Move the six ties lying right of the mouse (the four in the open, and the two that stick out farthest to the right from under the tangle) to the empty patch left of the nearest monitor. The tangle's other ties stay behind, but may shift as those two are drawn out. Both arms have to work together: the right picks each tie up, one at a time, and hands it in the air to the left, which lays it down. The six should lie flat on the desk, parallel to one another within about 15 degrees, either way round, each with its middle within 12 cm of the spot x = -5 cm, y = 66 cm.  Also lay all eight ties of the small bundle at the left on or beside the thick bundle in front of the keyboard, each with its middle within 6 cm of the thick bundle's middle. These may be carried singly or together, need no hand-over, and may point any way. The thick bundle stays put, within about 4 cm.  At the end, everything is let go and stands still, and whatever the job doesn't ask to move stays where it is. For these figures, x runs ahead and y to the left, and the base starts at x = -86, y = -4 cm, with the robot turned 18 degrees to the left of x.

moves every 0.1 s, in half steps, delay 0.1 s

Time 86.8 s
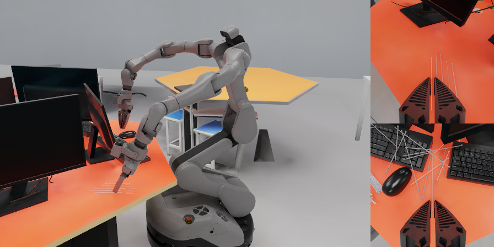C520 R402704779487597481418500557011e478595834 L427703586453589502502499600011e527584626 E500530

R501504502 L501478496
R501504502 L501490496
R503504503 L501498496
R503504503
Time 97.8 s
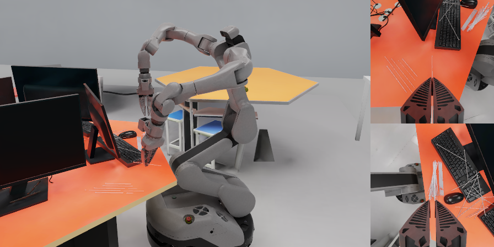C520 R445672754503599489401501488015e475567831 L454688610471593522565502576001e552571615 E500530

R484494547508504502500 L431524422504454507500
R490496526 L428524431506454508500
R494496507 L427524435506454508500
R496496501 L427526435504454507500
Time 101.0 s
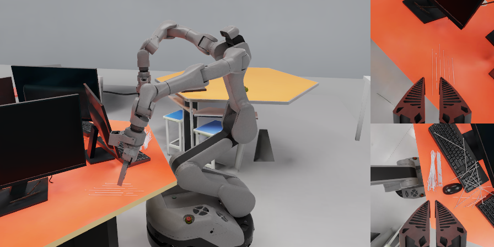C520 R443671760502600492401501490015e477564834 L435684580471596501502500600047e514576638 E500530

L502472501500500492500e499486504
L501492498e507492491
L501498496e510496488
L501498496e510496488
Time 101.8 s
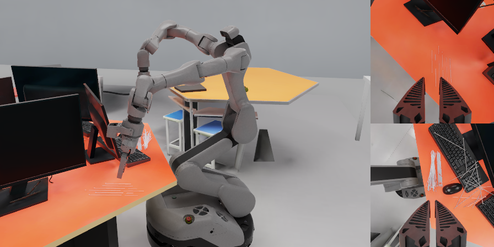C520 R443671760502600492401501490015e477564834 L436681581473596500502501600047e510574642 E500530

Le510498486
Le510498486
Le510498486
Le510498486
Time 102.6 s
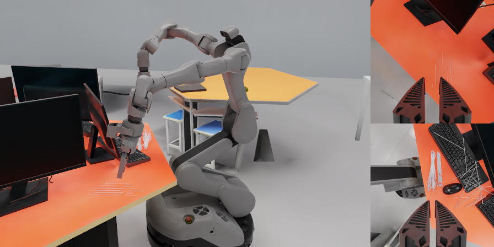C520 R443671760502600492401501490015e477564834 L436681581473596500502501600047e510574642 E500530

Le510498486
Le510498486
done
